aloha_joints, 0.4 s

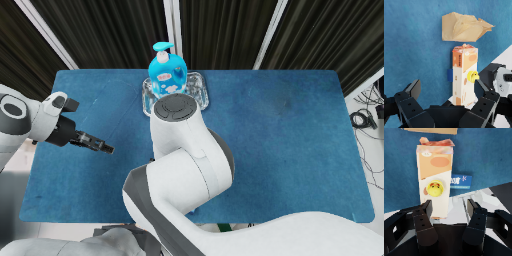R joints 31 -16 21 -149 21 126 1, 208 79 200, -23 4 -97, -15 -99 0, 55. L joints 1 -21 32 -158 -21 115 10, 284 302 186, -8 -62 -78, -19 -76 62, 82. Camera 117 19 863, 36 5 -93, 11 -99 -1
[0.023, -0.367, 0.555, -2.764, -0.373, 2.000, 0.167, 0.97, 0.546, -0.278, 0.368, -2.602, 0.371, 2.192, 0.018, 0.64]

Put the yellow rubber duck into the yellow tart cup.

[0.023, -0.367, 0.555, -2.764, -0.373, 2.000, 0.167, 0.97, 0.533, -0.304, 0.367, -2.606, 0.388, 2.152, -0.011, 0.64]
